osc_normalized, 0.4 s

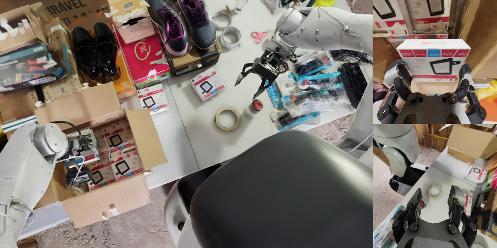R 309 -270 218, -28 86 -43, 95 31 0, 68. L 460 297 187, 1 0 -100, 26 96 0, 117. Camera 207 33 1069, 14 -9 -99, -55 -83 0

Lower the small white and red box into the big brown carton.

[0.000, 0.000, 0.000, 0.000, 0.000, 0.000, -0.13, 0.001, 0.006, -0.238, -0.001, -0.001, -0.001, -0.87]
